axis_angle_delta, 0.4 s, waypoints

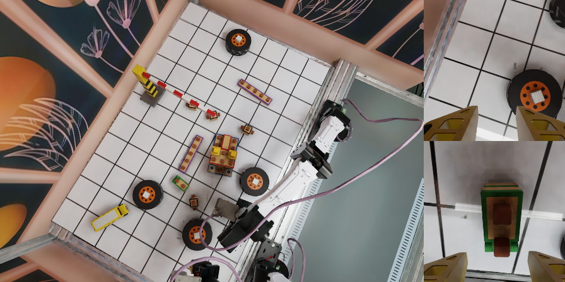R 161 171 56, 0 2 -100, 13 -99 -2, 51. L 238 382 183, 54 17 -83, 30 -95 0, 27. Camera 302 123 924, 8 -16 -98, -89 -46 0

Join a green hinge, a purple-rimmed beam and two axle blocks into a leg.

right position: 1.0 0.1 -2.3; rotation: 0.72 0.17 -0.67 1.0; gripper: 5.2
left rotation: 0.75 0.28 -0.60 0.1; gripper: 2.8
